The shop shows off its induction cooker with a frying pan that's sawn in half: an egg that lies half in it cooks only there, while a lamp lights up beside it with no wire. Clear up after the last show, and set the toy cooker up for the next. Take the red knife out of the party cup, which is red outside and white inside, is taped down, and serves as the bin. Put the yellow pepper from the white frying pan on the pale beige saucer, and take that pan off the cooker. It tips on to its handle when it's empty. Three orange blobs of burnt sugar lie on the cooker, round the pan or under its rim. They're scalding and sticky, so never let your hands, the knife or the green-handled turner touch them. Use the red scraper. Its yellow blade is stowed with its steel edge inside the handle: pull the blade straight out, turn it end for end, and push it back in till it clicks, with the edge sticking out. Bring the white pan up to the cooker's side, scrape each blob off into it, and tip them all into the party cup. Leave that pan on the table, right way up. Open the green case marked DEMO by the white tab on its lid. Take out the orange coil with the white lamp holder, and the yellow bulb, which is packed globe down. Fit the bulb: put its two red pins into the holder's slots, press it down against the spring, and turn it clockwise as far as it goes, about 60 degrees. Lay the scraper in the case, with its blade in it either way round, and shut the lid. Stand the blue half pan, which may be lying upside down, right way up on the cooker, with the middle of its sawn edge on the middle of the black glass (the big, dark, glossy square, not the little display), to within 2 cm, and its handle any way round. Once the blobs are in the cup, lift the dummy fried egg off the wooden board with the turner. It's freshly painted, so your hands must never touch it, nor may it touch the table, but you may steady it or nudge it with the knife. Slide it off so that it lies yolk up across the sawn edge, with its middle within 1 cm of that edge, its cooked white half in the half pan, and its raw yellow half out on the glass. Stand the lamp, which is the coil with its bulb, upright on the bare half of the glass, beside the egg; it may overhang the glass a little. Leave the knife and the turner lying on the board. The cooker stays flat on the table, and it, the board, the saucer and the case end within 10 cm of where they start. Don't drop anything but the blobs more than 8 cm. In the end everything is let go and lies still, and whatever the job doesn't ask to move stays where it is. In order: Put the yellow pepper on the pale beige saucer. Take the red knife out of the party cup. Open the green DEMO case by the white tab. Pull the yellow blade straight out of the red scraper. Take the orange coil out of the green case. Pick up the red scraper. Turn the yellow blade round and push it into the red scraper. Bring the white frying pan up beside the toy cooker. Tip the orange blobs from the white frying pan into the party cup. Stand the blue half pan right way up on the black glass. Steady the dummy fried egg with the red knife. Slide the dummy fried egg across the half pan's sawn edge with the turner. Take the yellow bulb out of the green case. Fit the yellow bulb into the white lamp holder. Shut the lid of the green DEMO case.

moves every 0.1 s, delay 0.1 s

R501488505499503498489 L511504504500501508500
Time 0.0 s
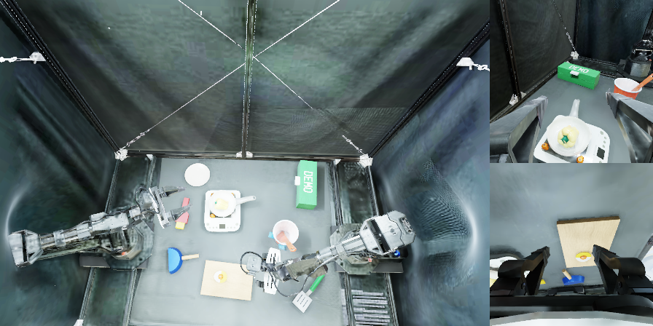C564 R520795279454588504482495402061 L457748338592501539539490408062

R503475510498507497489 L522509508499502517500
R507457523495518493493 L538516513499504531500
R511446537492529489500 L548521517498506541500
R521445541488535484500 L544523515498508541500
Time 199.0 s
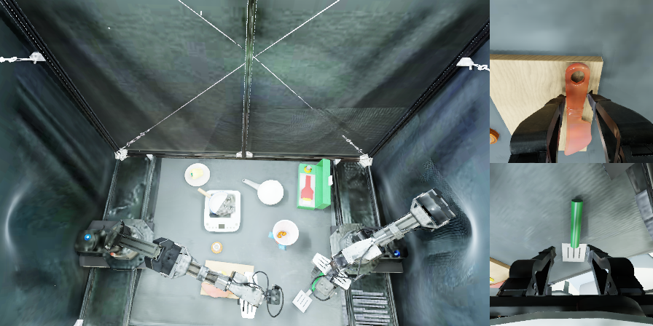C564 R578801270471590468575501433043 L504812261484599506492505400022

R505508502501500496500
R506508502502500496500
R505508502502500496500
R505508502502500496500
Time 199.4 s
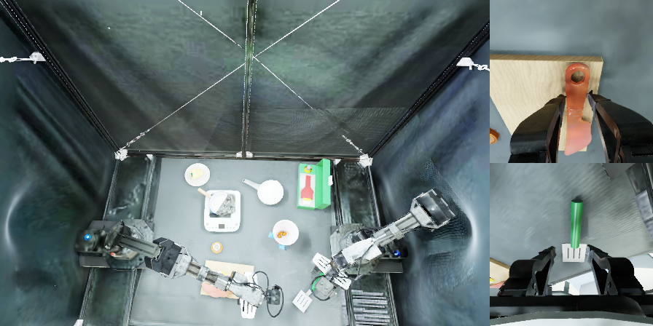C564 R578801270471590469574501433043 L504812261484599506492505400022

R505508502501500496500
R505508502501500496500
R505508502501501496500
R504507502502501496500
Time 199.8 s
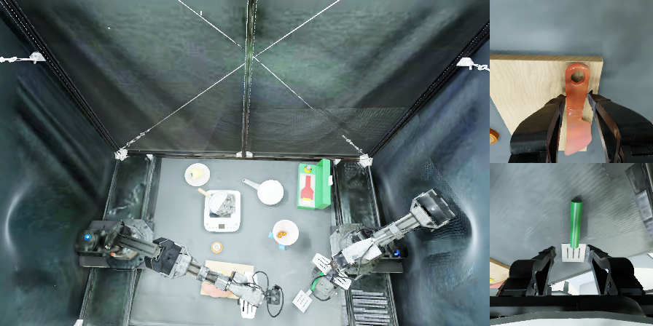C564 R578801270471590468575500434043 L504812261484599506492505400022

R504507502502501496500
R504507502502500496500
R504507502501500496500
R504507502501500496500
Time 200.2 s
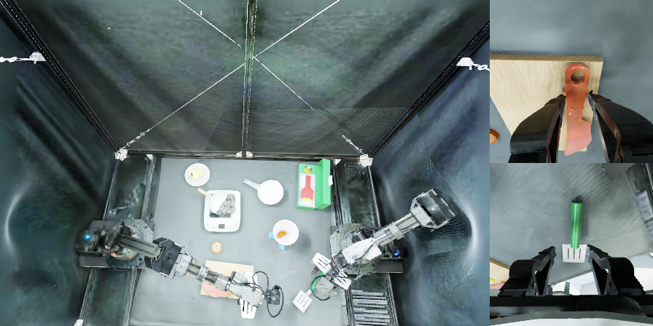C564 R578802270471590469574500433043 L504812261484599506492505400022

R504507502502500496500
R504507502502501496500
R504507502502501496500
R504507502501501496500
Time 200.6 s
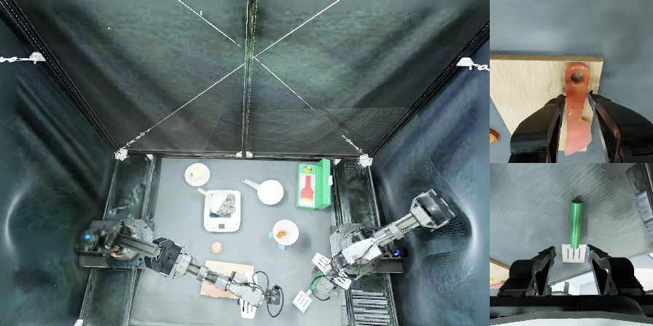C564 R578802270471591469574500433043 L504812261484599506492505400022

R504507502501500496500
R504507501501500496500
R504507502502500496500
R504507503502501496500
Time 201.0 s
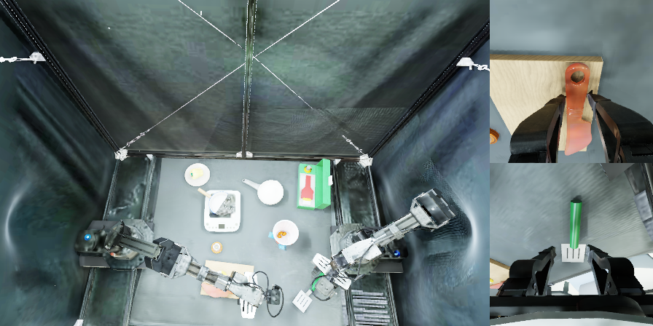C564 R579802270472590468575500434043 L504812261484599506492505400022

R504507502502501496500
R504507502501501496500
R504507502501500496500
R504507502501500496500
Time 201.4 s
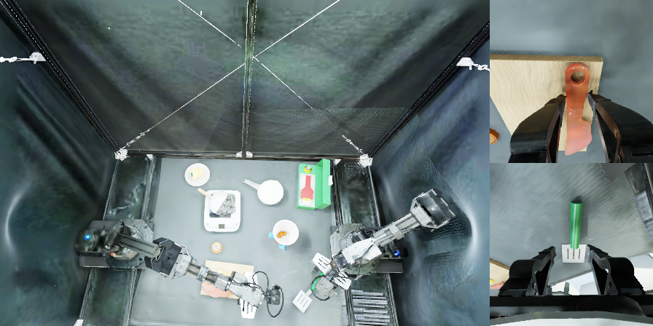C564 R579802270472591468575500433043 L504812261484599506492505400022

R504507502502501496500
R504507502502501496500
R504507502502500496500
R504507502502500496500
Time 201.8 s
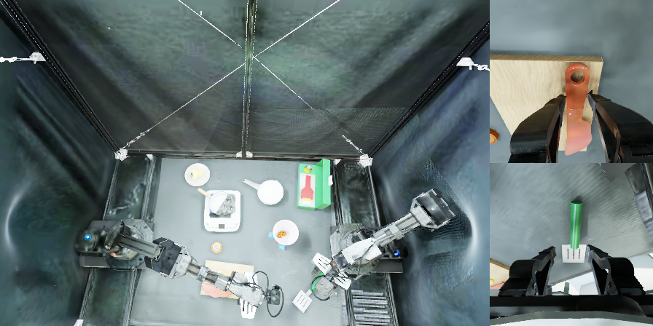C564 R579802270472591469574500433043 L504812261484599506492505400022

R504507502501500497500
R505515500502502497500
R505521499502503497500
R506524498503502496500
R507523500503502496500
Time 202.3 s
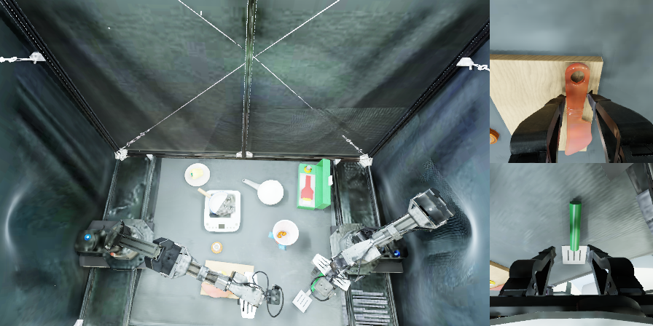C564 R578804269470590469573500431043 L504812261484599506492505400022

R506521502502502496500
R507519502502501496500
R506515503502500496500
R506514503502500496500
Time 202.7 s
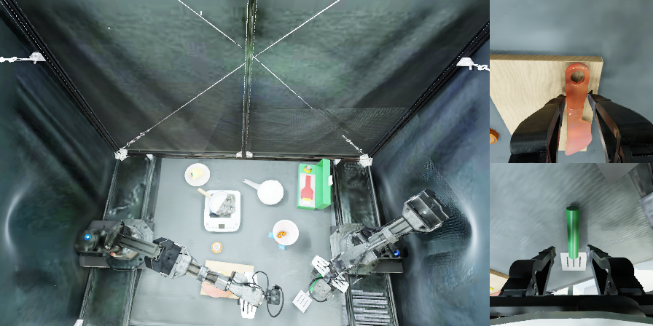C564 R578808269470591470572500430043 L504812261484599506492505400022

R507515503502500496500
R506516504502501497500
R506515503502500497500
R507513503502500496500
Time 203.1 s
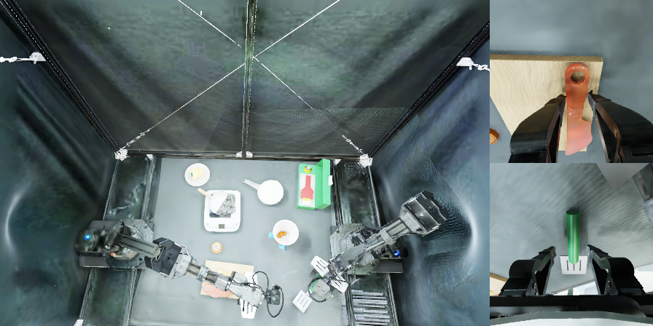C564 R578811269470591470571500430043 L504812261484599506492505400022

R507510503502500496500
R507509504502500496500
R507508504502500496500
R507508504502500496500
